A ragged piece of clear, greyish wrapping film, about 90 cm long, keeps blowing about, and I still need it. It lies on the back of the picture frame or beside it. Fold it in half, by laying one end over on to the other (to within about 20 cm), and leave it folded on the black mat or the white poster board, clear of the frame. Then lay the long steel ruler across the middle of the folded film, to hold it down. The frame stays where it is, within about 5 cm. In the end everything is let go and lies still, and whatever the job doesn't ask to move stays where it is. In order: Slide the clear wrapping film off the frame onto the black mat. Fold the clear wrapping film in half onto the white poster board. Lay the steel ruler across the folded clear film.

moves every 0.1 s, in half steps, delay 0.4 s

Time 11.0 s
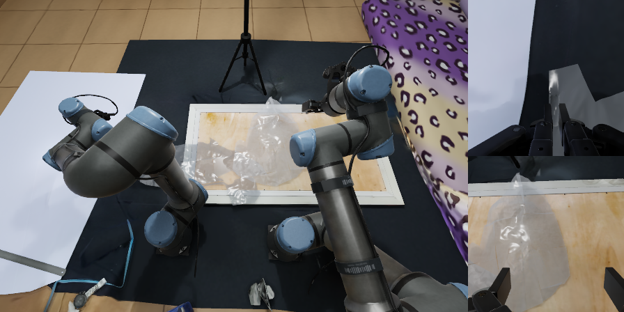C562 R569660372503588547600500495088 L348738380500600500600500507008

L292544497
L309550486500502500492
L331552477
L355552472500504500492
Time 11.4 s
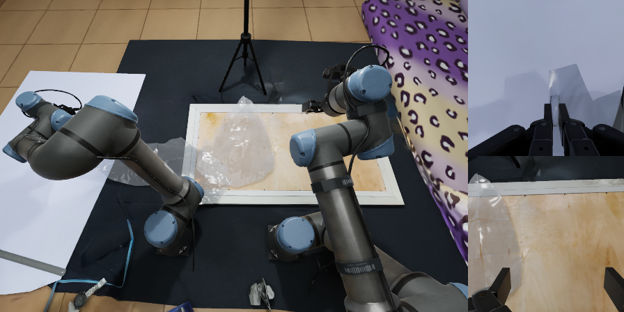C562 R569660372503588547600500495088 L307739387500600500600500505008

L386548473
L418540477
L451528485
L479514491
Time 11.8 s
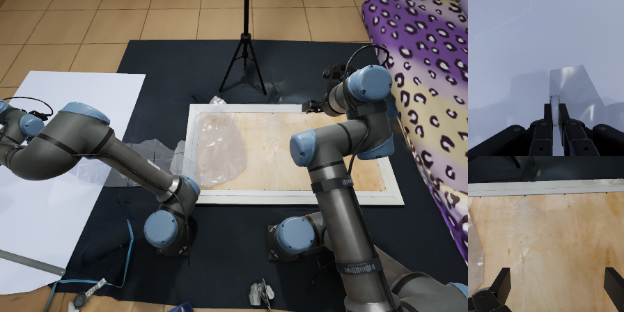C562 R569660372503588547600500495088 L273747385500600500600500504008

L494506496
L499504498
hold
L499504498
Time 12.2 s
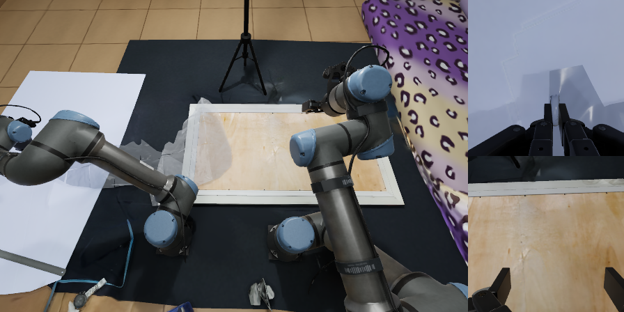C562 R569660372503588547600500495088 L259753381500600500600500503008

L499504498
hold
hold
hold
hold
